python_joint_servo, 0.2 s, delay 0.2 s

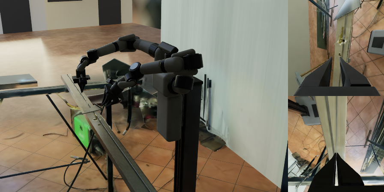R joints -89 70 -76 -98 9 22 -80, 469 -319 1133, 1 0 -100, 100 -7 0, 2. L joints -110 65 -92 -130 46 37 -21, 430 78 1184, 53 -29 -80, -84 -8 -53, 22. Torso joints 675. Base. Camera 832 1649 1817, -34 -87 -34, -93 36 0
right.servo_j([-1.546, 1.216, -1.329, -1.715, 0.159, 0.393, -1.395])
right.gripper.move(0.002)
left.servo_j([-1.925, 1.137, -1.604, -2.265, 0.797, 0.644, -0.367])
left.gripper.move(0.022)
torso.move(0.675)
base.move(0.000, 0.000, 0.000)

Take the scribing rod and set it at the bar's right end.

right.servo_j([-1.508, 1.260, -1.301, -1.617, 0.134, 0.264, -1.408])
right.gripper.move(0.000)
left.servo_j([-1.898, 1.169, -1.581, -2.230, 0.814, 0.558, -0.478])
left.gripper.move(0.023)
base.move(0.000, 0.000, -0.001)
